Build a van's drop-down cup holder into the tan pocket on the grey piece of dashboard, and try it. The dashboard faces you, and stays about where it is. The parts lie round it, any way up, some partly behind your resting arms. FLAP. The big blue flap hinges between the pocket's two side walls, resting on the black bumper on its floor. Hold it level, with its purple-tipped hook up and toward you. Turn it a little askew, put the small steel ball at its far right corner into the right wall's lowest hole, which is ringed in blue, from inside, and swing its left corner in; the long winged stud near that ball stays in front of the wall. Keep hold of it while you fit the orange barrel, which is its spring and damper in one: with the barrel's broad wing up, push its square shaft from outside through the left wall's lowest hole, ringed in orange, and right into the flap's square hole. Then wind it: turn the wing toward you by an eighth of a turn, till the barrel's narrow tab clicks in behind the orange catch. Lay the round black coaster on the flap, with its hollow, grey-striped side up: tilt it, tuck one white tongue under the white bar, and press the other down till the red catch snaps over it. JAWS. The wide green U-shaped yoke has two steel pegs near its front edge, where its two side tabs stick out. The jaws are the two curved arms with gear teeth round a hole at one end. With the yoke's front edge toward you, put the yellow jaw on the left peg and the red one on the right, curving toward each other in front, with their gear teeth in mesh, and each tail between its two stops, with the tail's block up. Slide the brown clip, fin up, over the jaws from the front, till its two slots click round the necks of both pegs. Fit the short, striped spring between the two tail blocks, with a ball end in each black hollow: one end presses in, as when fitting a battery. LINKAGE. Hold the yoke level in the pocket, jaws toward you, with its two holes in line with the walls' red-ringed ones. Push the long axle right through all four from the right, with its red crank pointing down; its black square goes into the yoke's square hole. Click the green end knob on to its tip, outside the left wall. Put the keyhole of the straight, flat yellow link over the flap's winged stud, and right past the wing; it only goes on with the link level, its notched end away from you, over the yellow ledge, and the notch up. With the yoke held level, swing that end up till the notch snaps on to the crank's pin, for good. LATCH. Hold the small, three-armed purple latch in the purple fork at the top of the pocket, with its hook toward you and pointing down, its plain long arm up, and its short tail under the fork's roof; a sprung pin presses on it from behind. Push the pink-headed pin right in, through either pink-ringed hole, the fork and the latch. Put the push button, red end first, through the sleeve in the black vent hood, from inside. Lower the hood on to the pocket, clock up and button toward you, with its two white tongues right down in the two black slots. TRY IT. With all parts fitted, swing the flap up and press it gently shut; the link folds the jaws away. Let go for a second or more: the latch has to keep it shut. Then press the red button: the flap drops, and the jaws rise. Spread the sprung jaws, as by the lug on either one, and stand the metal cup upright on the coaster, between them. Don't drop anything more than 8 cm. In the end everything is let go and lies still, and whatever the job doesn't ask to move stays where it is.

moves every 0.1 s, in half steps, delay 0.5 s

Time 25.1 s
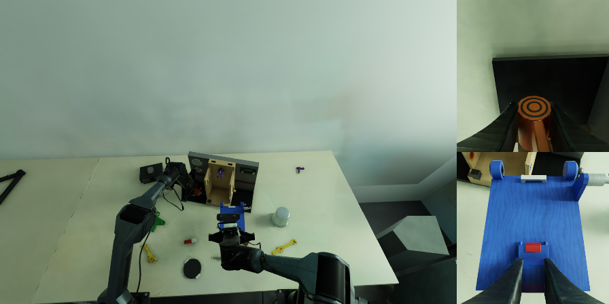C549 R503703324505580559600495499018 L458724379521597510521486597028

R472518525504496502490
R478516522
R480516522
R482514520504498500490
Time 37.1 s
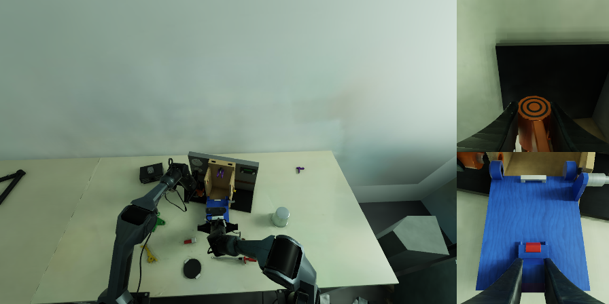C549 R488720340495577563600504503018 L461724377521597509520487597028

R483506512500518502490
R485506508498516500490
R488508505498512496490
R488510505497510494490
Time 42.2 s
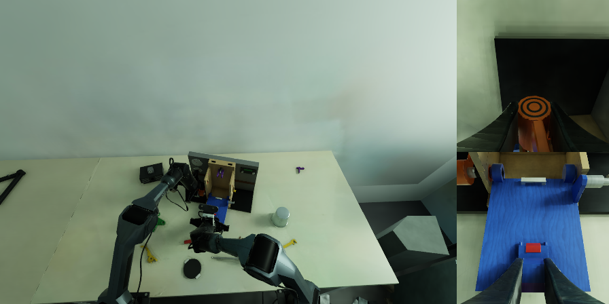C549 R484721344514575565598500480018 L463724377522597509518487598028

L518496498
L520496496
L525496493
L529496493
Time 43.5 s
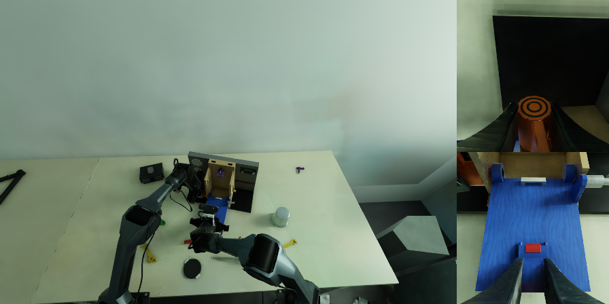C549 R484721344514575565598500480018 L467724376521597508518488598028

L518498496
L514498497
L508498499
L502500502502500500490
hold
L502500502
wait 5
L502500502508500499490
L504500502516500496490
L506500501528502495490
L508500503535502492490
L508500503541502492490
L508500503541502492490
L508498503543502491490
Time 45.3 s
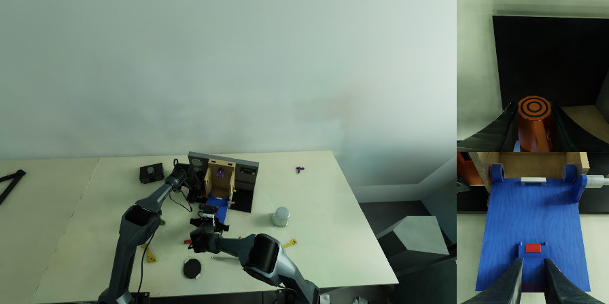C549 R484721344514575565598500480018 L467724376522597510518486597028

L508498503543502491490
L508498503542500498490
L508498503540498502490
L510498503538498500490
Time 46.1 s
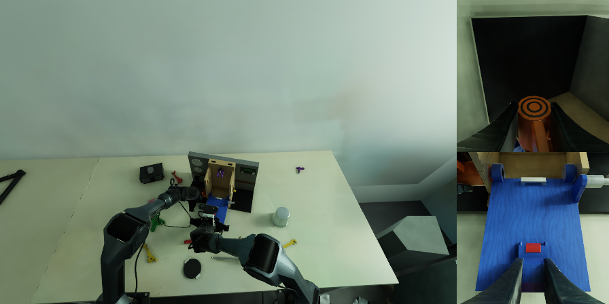C549 R484721344514575564598500480018 L467724376528581552514443581028

L512498503539508490490
L512498503535508492490
L512498503530506495490
L512498501518506498490
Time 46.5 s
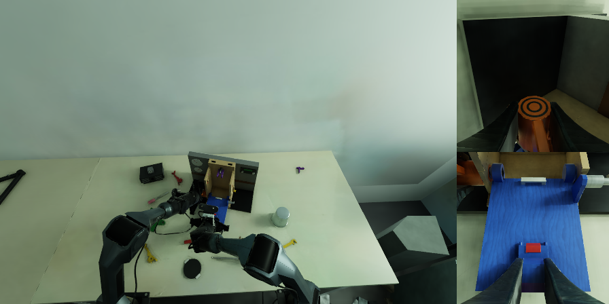C549 R484721344514575564598500480018 L467723377530568567511427568028

L512498501510506501490
L510498501502506502490
L506500501496506502490
L506500501494504503490
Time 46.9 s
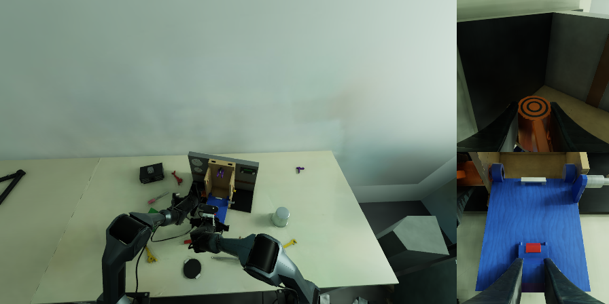C549 R484721344513575564598500480018 L467723377534554577508417555028

L504500502492504505490
L504500502494504505490
L504500502496504502490
hold
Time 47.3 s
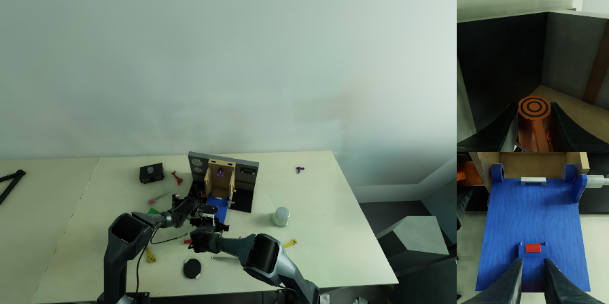C549 R484721344513575564598500480018 L467723377535550579507414551028

hold
hold
hold
hold
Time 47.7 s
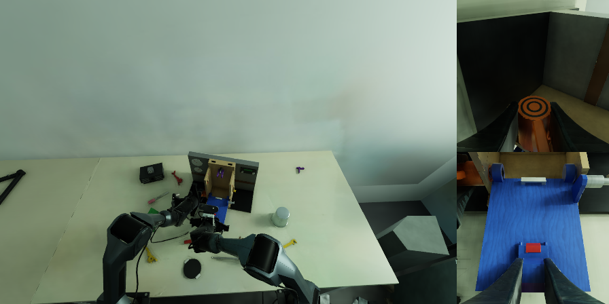C549 R484721344513575564598500480018 L467723377534553578508416554028

hold
L504500502500504502514
L504500502500504502512
L504500502500504502509
L494504501
L490506499
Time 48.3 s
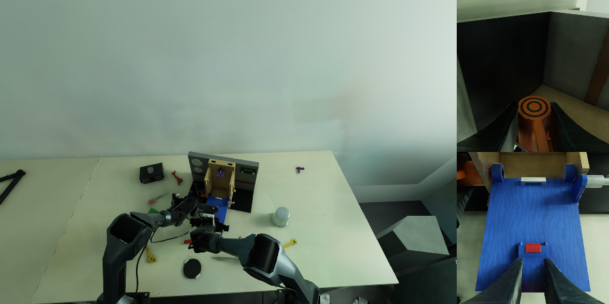C549 R484721344513575564598500480018 L467723377535553577508416554028

L490506501
R500498500500500500514 L492504499
R500498500500500500512 L492504501
R500500500500500500509 L494504501
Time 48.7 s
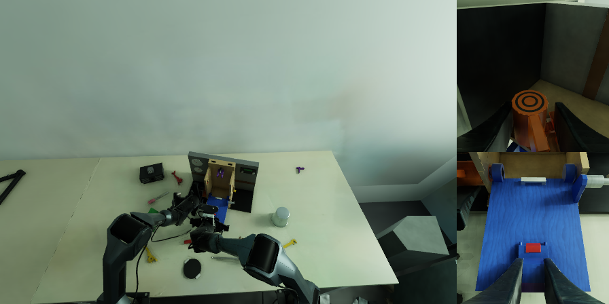C549 R484721344513575564598500480018 L469723377537553577510416553039

L496502498
hold
hold
L492492483494500503500
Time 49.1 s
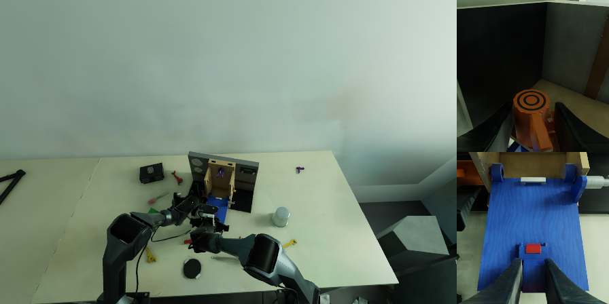C549 R484721344514575564598500480024 L469723377537553577510416553039

L487478467488500505500
R499482490 L483456453481502512540
R496464480 L483438450478504518540
R497442466498502504540 L493452452485516526529
R495424454497500506540 L502474458489524531509
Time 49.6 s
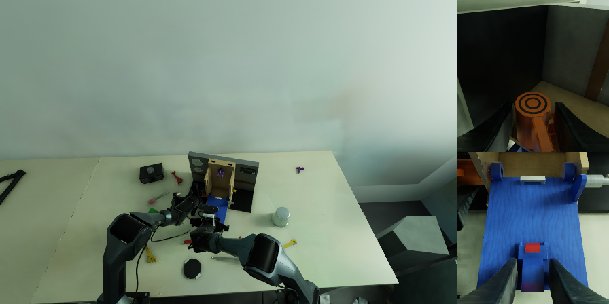C549 R484722343514576564598500479029 L468723377536554576510417555039

R502440462486502518539 L512486461495532533500
R513462472475504529520 L516488462498538534500
R520482482469506535507 L518486462500540534500
R523490488466508538500 L516484462500540534500
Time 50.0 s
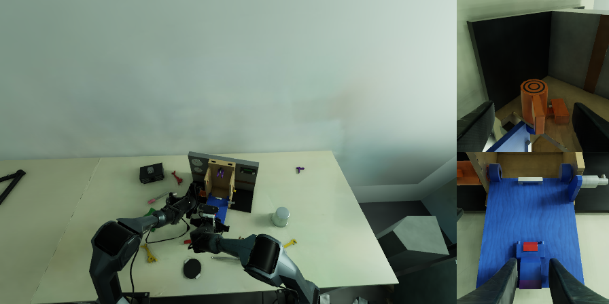C549 R484719341514576564598500478044 L464716369531566568519425564081

R519490488468506540500 L514482462501542532500
R517490488468506540500 L514482462499542530500
R517488488468506542500 L514482460499542528500
R513486489468506543500 L514482458499542526500
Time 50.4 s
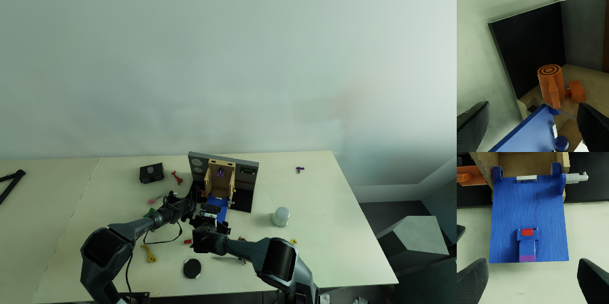C549 R485711336508582557597507476082 L465717363530574560540433563083

R513484489470506543500 L512480457499542526500
R513484489470506543500 L512478457497542526500
R513484491470504543500 L509478455497544524500
R513482493472506543500 L509478455497546524500
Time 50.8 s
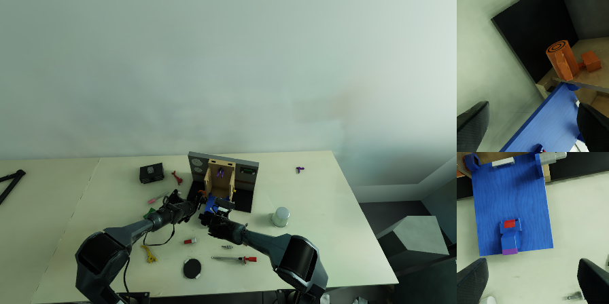C549 R491711334494592539592520466082 L465716356528581552565445552083

R511480493472506543500 L507478453497546524500
R513480493472506541500 L507478453496546523500
R517480490470506541500 L507480451496546521500
R517480490470506541500 L507482451496548521500
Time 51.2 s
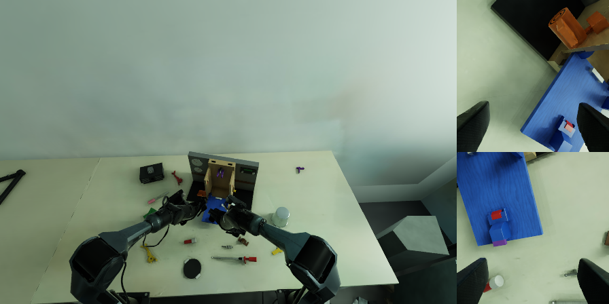C549 R496711332473595518583532454082 L465715348525588541585460534083

R517480490470508541500 L511486451496548519500
R517482488470506541500 L513488450494548519500
R519486488470506541500 L515492450494548519500
R519490488468508540500 L515496450494548517500
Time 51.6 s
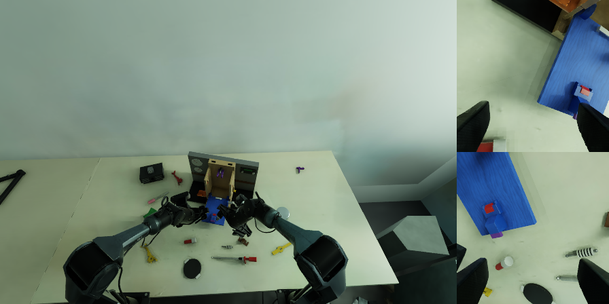C549 R499710331453588504572540443082 L465713340521592532596474512083

R519488490468508540500 L515500450494548517500
R519488490468508540500 L515502452494548517500
R515488492475506533500 L515506452494548519500
R509490493483504526500 L513510452494550519500
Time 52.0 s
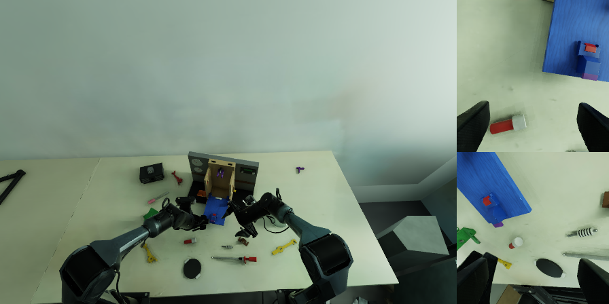C549 R503707329435576493559544432082 L465713331517596522598486488083

R504492498491502515500 L511512453494550519500
R500494500495500511500 L509514453492550519500
R500494502497498506500 L505514453492548519500
R498494500497498506500 L503514453490548519500
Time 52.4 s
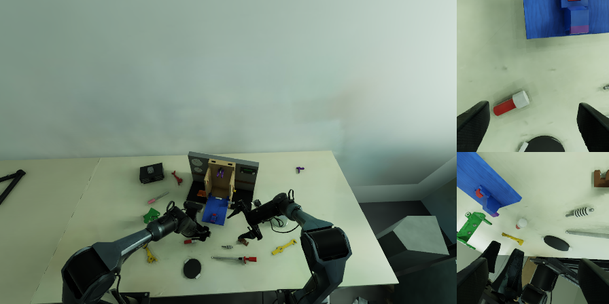C549 R507706328422561485548541422082 L467714324513598514594493466083

R498494500497498506500 L501512454490550519500
R498494500497498506500 L499512454490550519500
R500496498496498504500 L499510456490550519500
R500496496496496504500 L497508456490548519500
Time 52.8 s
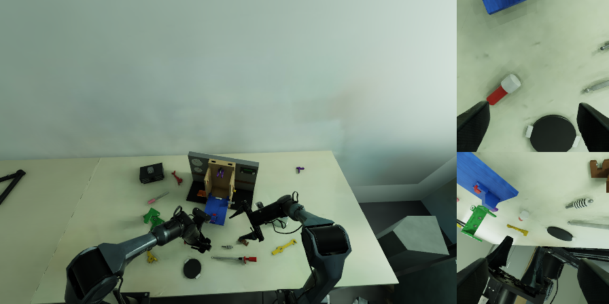C549 R508706327418555484543541420082 L468717315505600507580500440083

R500496496496496504500 L496508458490548519500
R500496496496496504500 L496506462490546517500
R500496496496496504500 L497502474493534513500
R500496496496496504500 L498500478493528511500
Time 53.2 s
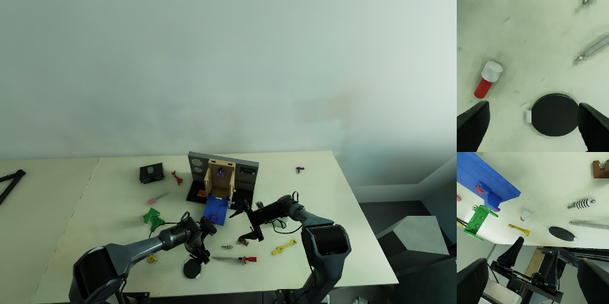C549 R508706328418555485542541419082 L468719309496600501564503423083

R500496496496496504500 L498500480495526511500
R500496496496496504500 L498500480495526511500
R500496496496496504500 L498500480495526509500
R500496496496496504500 L498500482495524509500
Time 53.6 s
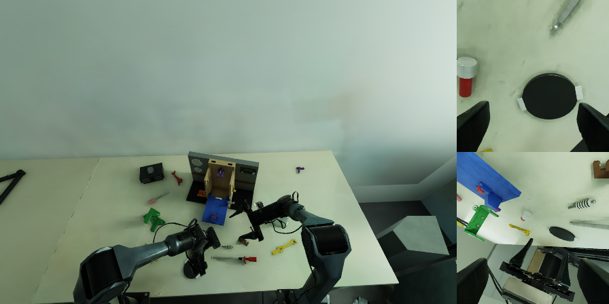C549 R508706328418555485542541419082 L467721301485599497540503408083

R500496496496496504500 L498500482493524509500
R500496496496496504500 L496502482495520509500
R500496496496496504500 L499500488497514506500
R500496496496496504500 L501498494498508504500
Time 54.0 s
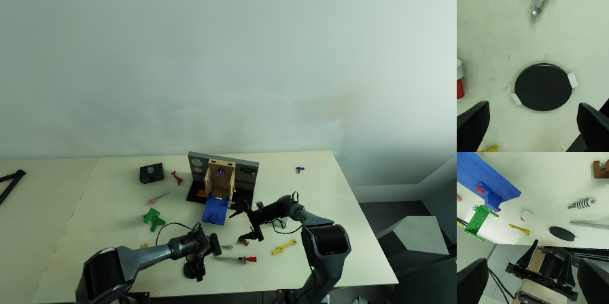C549 R508706328418555485542541419082 L466721298480598496528502404083

R500496496496496504500
R500496496496496504500
R500496496496496504500
R500496496496496504500
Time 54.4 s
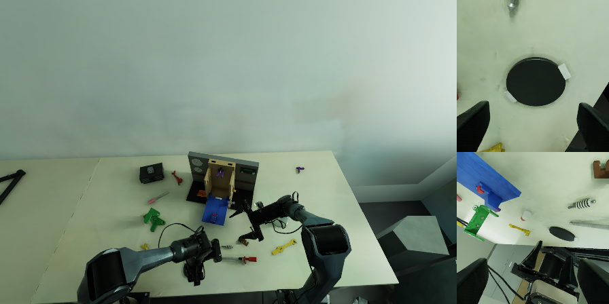C549 R508706328418555485542541419082 L465722296477597496519500402083

R500496496496496504500
R500496496496496504500
R500496496496496504500
R500496496496496504500
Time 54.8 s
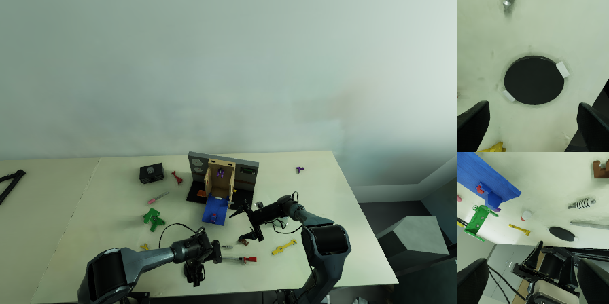C549 R508706328418555485542541419082 L465722296476597496518500402083

R500496496496496504500
R500496496496496504500
R500496496496496504500
R500496496496496504500
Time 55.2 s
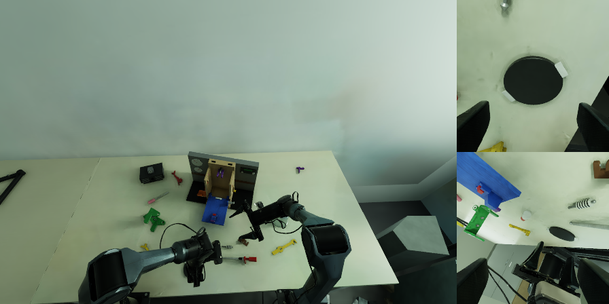C549 R508706328418555485542541419082 L465721296475597496516500401083

R500496496496496504500
R500496496496496504500
R500496496496496504500
R500496496496496504500
R500496496496496504500
R500496496496496504500
R500496496496496504500
R500496496496496504500
R500496496496496504500
R500496496496496504500
R500496496496496504500
R500496496496496504500
R500496496496496504500
R500498496498498502500 L496514500500504500500
R500498496 L494530501500510500500
R500498496 L490550501500514498500
R498496496 L486564499500518498500
R498496498 L490548499500512498500
R498496498 L492538501500506498500
R498496498 L494532501
R498496496 L494526499
R498496496 L494520499
R500496496 L494512501
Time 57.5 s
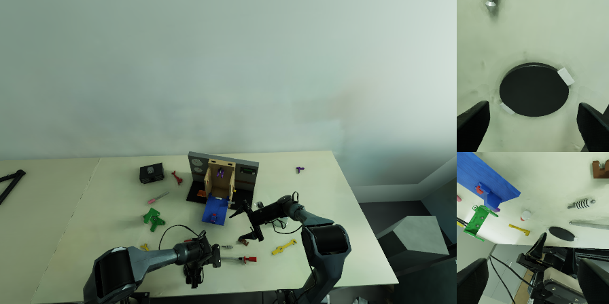C549 R508706328418555485542541419082 L464729296474597497508499400083

R500496496 L496508500
R500496496 L496506500
R500496496 L496504498
R500496496 L496504500502500500460
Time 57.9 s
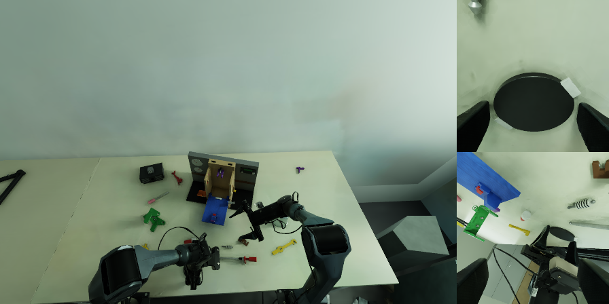C549 R508706328418554485542541419082 L463733295475597498507499400083

R500496496 L496504500502500500460
R500496496 L496504500500500500460
R500496496 L496504500500500500460
R500496496 L494504499500500500460
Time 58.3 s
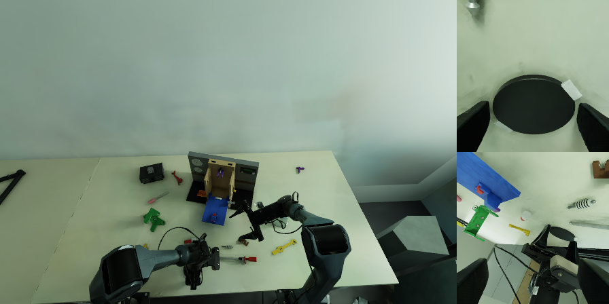C549 R508706328418554485542541419082 L463733296475597498507499400083

R500496496 L496504498
R500496496 L496504498
R500496496 L494484499
R500496496 L494466499
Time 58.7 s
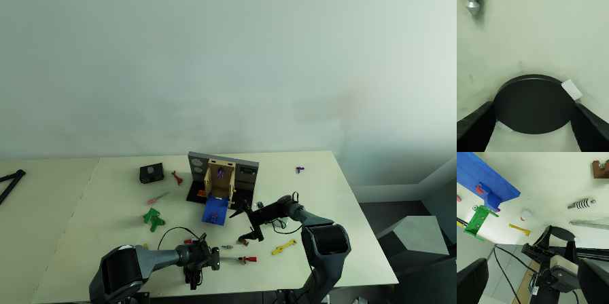C549 R508706328418554485542541419082 L463733296475597498507500400071

R500496496 L496458498
R500496496 L498454498
R500496496 L502466502
R500496496 L506476503
R500496498 L506484503
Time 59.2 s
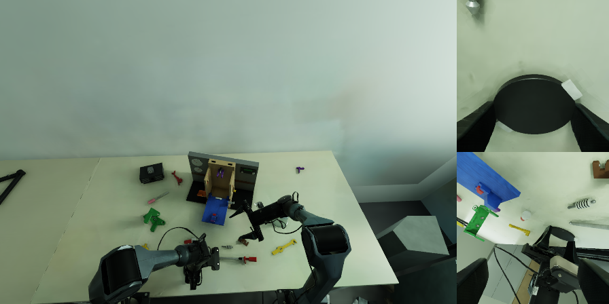C549 R508706328418554485542541419082 L463732295476597498506500400071

R500496498 L506486503
R498496498 L506486503
R498496496 L506486503
R500496496 L504490502
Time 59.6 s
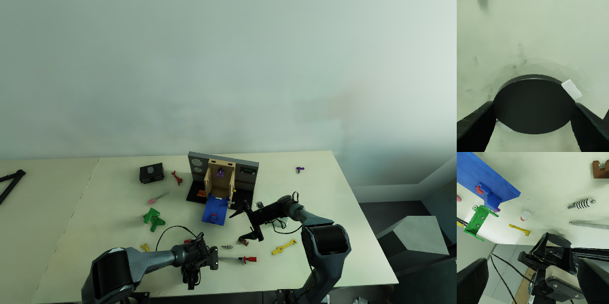C549 R508706328418554485542541419082 L462728295474597498506500400071

R500496498 L502494500
R498496498
R498496498
R500496498
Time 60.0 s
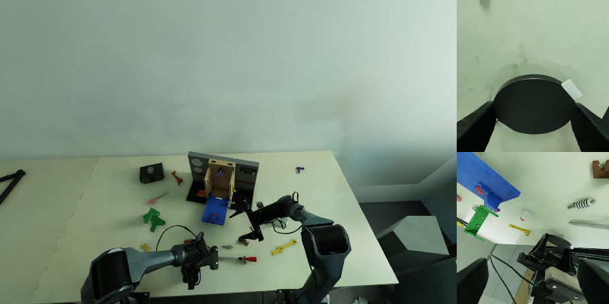C549 R508706328418554485542541419082 L462728295475597498506500400071

R500496496
R500496498
R500498498
R498496496
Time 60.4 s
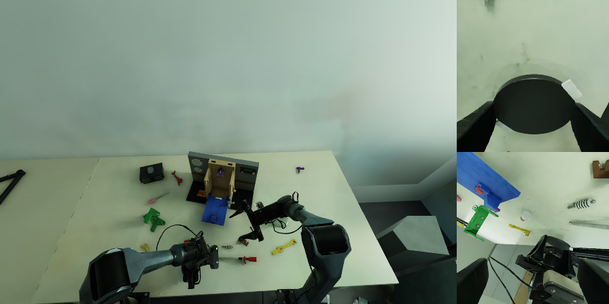C549 R508706328418554485542541419082 L462727295475597498506500400071

R500496496
R500498496
R500498496
R500496496
R498496496
R500498498
R500498496
R500496496
R500496498
R500498496
R481508492500498502500 L502500502504498496490
R464518486502498504500 L502498504505494491490
R445534477504500504500 L505498506510488483490
R435550479506502501500 L505498508513484474490
R447558491508508497500 L505500508514484476490
R471556511511512491500 L507496509515482470490
R493554525512514483500 L507494511519480466490
R505554534512516479500 L507490511520476460490
R512554535510516477500 L509488513520476458490
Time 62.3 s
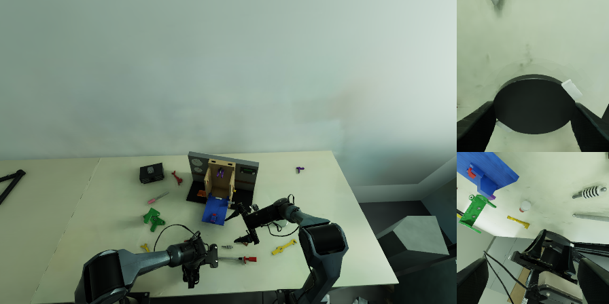C549 R499706322414548480543544421082 L463725296482598502510503401071

R514556535510516477500 L510486515518476458490
R514556535509516475500 L512484517518476458490
R514554535509516475500 L516484520518476458490
R516552537511516475500 L519486524518476458490
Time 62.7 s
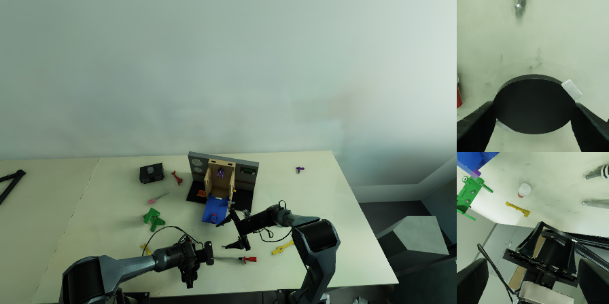C549 R494706319412543479541547422082 L463724297500600510521510403071

R516552539511516475500 L523488532516478460490
R516548539512516477500 L526490538516480460490
R516542537512514479500 L531492543516482462490
R513534531510512483500 L535494547516484462490
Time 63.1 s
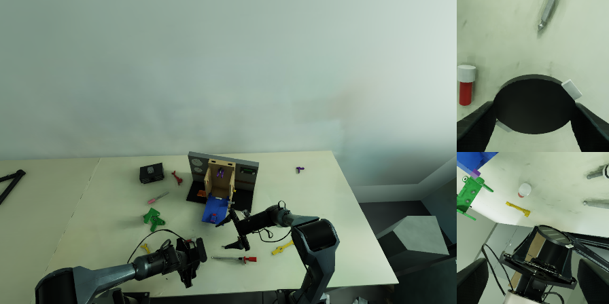C549 R494707318412542479541546422082 L464721299518596520534513407071

R511528525509510485500 L539500546514486462490
R510522519507508489500 L541504546510488463490
R508516515505506491500 L543506542506492463490
R505508510504504496500 L544506538504494463490
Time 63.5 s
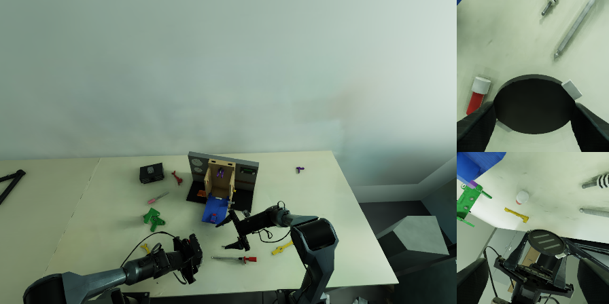C549 R494710320413546481541545421082 L468719305536587532550511414071

R503504506 L543504528502496462490
L540502522500496460490
L538500516495496456490
L535498510494498458490
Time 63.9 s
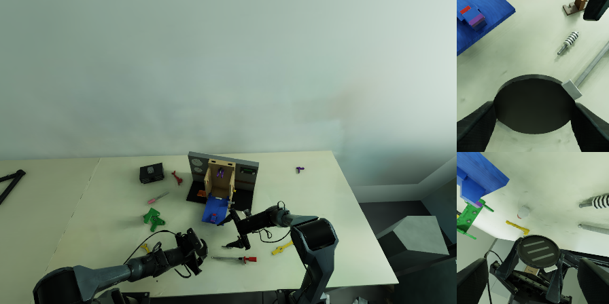C549 R495713322415551485541546421082 L473719312548578540558506419071

L526498503495500468490
L524494500493500471490
L520494496491500469490
L517496494491500469490
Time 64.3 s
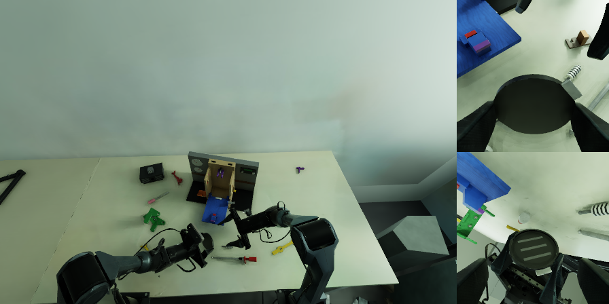C549 R496713323416552487541546421082 L480720318563564544562493422071

L519492492488502465490
L519488492488502461490
L515490490489502467490
L511490489489502475490
